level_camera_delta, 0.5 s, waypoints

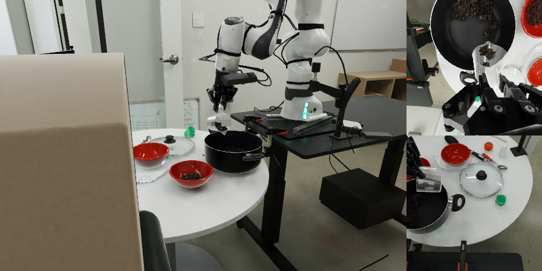R 67 314 1125, -11 97 22, -88 0 -47, 26. Camera 552, 0 36 93, 100 0 0

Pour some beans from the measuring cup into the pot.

R476479571459507481474
